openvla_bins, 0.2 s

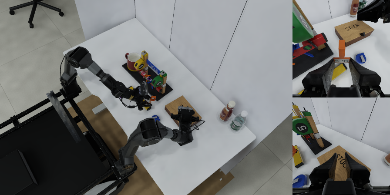R 210 60 1358, 12 -62 78, 99 12 -6, 22. L 17 22 1414, 74 28 61, 9 86 -51, 39. Camera 1291, 0 -52 -85

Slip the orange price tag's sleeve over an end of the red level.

128 128 128 128 128 128 57 136 129 131 131 120 106 0
